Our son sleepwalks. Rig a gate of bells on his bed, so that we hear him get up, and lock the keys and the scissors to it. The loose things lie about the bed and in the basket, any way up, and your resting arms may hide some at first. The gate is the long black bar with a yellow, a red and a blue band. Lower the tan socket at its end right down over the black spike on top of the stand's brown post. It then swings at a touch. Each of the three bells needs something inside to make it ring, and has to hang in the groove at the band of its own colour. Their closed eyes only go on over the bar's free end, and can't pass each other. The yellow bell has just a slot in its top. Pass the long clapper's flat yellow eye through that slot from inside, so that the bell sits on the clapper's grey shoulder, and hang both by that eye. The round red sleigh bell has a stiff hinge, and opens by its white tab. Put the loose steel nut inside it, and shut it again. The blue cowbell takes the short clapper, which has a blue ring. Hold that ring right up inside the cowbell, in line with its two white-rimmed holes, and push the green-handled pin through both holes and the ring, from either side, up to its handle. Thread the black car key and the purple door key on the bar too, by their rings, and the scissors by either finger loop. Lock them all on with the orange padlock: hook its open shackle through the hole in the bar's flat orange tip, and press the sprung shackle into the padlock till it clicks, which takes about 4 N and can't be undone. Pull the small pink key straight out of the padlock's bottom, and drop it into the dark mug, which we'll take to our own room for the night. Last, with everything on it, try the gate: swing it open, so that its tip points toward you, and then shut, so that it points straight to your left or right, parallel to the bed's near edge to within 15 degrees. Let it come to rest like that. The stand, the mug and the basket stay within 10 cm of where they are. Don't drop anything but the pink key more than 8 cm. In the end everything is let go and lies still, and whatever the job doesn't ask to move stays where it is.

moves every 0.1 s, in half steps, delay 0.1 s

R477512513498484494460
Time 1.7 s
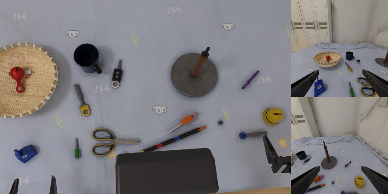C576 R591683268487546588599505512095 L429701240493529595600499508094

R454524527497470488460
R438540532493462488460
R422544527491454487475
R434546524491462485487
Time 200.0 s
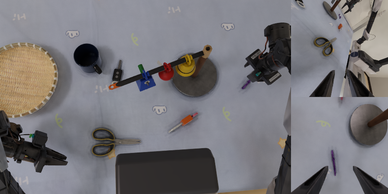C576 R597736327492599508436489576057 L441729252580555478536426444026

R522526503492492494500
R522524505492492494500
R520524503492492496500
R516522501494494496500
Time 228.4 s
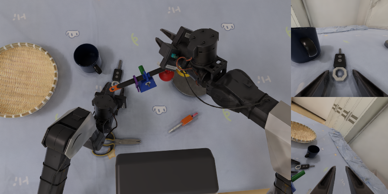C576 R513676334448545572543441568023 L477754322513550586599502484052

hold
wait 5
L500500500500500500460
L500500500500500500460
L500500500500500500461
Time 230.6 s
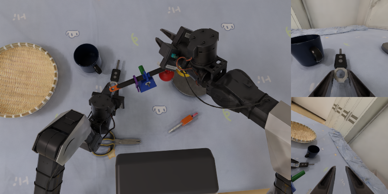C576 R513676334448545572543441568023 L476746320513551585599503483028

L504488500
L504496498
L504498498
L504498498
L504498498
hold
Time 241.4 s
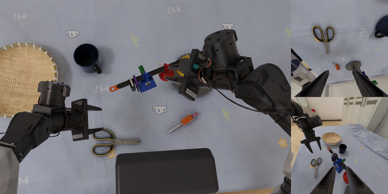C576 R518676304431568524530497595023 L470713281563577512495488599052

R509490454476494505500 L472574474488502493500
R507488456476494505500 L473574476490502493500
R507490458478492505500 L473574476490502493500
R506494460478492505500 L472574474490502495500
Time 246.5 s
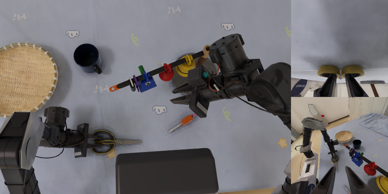C576 R520673290427568500522524595023 L466754268574567497502501600017

L486438505
L483432515506500498490
L489454513506498498490
L495478514506498498490
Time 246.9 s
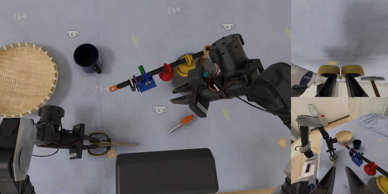C576 R520673290427568500522524595023 L463744267574567496503503600017

L498492508
L498496504
L498496504
L500496504
L500496504
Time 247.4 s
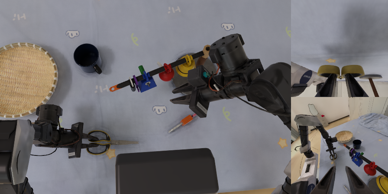C576 R520673290427568500522524595023 L463744268574567497503502600017

L500496504
L500498502
hold
hold
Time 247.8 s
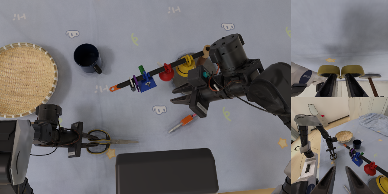C576 R520673290427568500522524595023 L463743268574567497503501600017

hold
R499528490494498496500 L510494505508506502490
R499558480486496493500 L522490507516512503490
R500574470483494491500 L532486508520516503490
R503548480488496493500 L524490503514512501490
R503544478490498495500 L520490505514512503490
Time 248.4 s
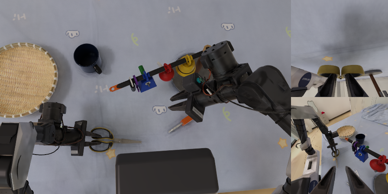C576 R520684287430571492521531593023 L466741270573568499509492599017

R501552476488498495500 L522490507518514503490
R504570466484496493500 L528488508520516503490
R501546478490496495500 L520492505514510503490
R503548478490498493500 L518492505514510503490
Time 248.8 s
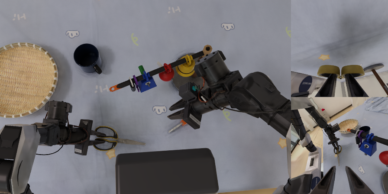C576 R520695282433573485521538590023 L471740271572570500518482597017

R501558476492498494500 L520490507518514503490
R504574468489498491500 L524488507520516503490
R501550478490498493500 L518492505514510501490
R501550480492498494500 L518492505514510501490
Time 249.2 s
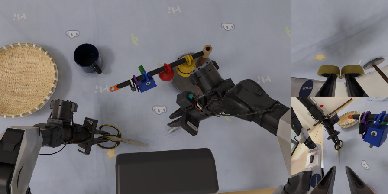C576 R521705278436575480522542588023 L474738272571571502526472592017

R499562480492500494500 L520492507518514503490
R504580474491500491500 L524490507520516503490
R501556482492498494500 L518492505514510501490
R503554478492498494500 L518492505514510501490
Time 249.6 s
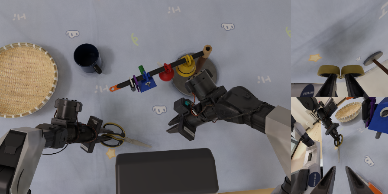C576 R521716274439576477523545586023 L477737274570571504533463587017

R503562476492498496500 L520492507518512503490
R508576466490498495500 L526490508520514503490
R505554476492498496500 L518492505514510501490
R505526488 L524490507518514501490
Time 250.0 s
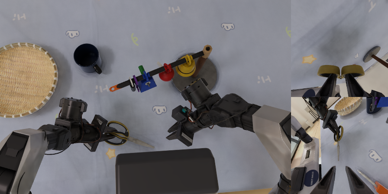C576 R522727270441576473523548585023 L480735275569572506540454579017

R500506500 L531488510528520504490
R498500500 L541480511532522504490
L542478509532522502490
L544476509532522502490
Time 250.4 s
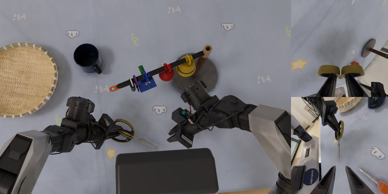C576 R522728270441576473523548585023 L486733277568572511552442563017

L546476509532522502490
L550472507532522502490
L548474507528518502490
L538478504522514501490
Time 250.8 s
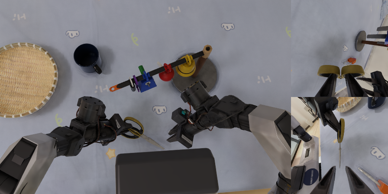C576 R522728270441576473523548585023 L494729278569571516560432542017

L532482502516510499490
L526484502512508499490
L524486501512508501490
L520488503510506501490
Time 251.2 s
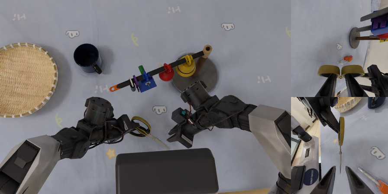C576 R522728270441576473523548585023 L498726279569570518563429532017

L520490501508504500490
L518490503508504500490
L518490501508506500490
L516492501508504500490
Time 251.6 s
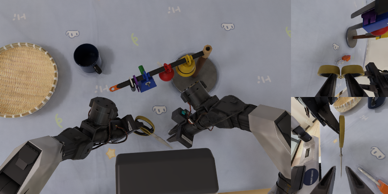C576 R522728270441576473523548585023 L501724279570569520564428527017

L512496501
L508500500
L504500500
hold
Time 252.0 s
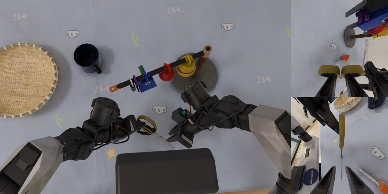C576 R522728270441576473523548585023 L502723279570569521564427525017

hold
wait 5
R490512499
R482522499
R480528495
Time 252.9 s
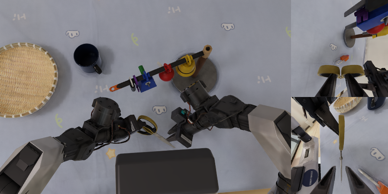C576 R520728271440576474523547585023 L503723279570569521564427524017

R487528491500498498500
R488522493
R490518493
R490516493
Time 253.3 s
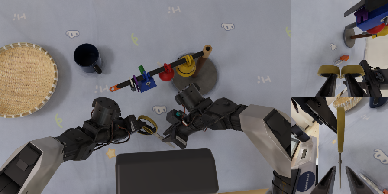C576 R518732270440576474523547585023 L503723279570568521564427524017

R492516494
R493516492
R492514494
R496510494
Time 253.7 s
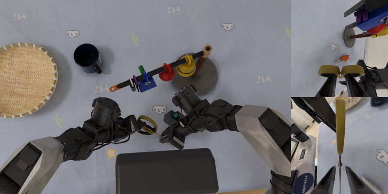C576 R516734269440576474523547585023 L503723279570568521564427524017

R500506496
R500504498
hold
hold
hold
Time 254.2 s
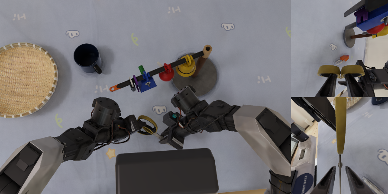C576 R516735269441576474523547585023 L503723279570568521564427524017

R500500498500500500478
R500500498500500500478
R500500500500500500489
hold
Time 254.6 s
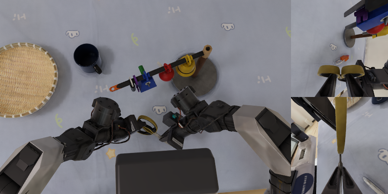C576 R516735269441576474523547585003 L503723279570569521564427524017

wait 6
L500502500500500500518
L500502500500500500518
L500500500500500500515
hold
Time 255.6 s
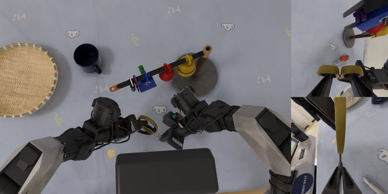C576 R516735269441576474523547585003 L503723279570568521564427524033

hold
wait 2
L478482493
L457460487
L456452491
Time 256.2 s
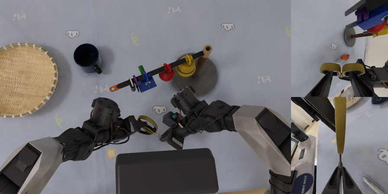C576 R516735269441576474523547585003 L500721278570569519565428524033

R473504514508506500498 L447460511506500508500
R446510529518514501498 L439472520507502518500
R434512530520514503498 L438472530507500520500
R436508524518516503498 L436468530507502520500
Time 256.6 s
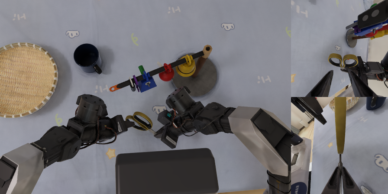C576 R508736273439578486530539587003 L490716279563576519573434521033

R434502526520518505498 L430468530507504524500
R439498520518516507498 L434470528507502522500
R443494519516516507498 L436466524505502520500
R447492519518518505498 L433464518503504522500
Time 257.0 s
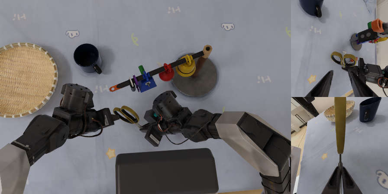C576 R499736278436577502539531587003 L479712282552583518582445516033

R447488519518518505498 L435462518503504520500
R449486517516516505498 L435460514503506520500
R451488523518518505498 L433458512501506522500
R455488523518518507498 L435458510501504522500
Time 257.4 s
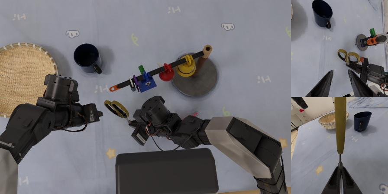C576 R488734283436574522552520583003 L465704284538591516591460510033

R457490521518518505498 L437456508501506522500
R458492524518518503498 L438456506499506524500
R459492522516516505498 L443458507499504522500
R456494525520520505498 L467478508499502512500
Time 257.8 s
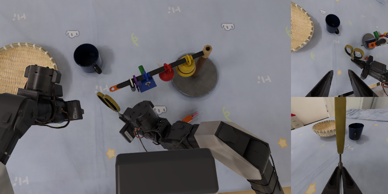C576 R481731288438568539561512578003 L453695285525596514597475505033

R454492531524526505498 L488494505
R454492527526528508498 L496504504
R460494524526528508498 L496504500
R469496516524528505498 L496502500
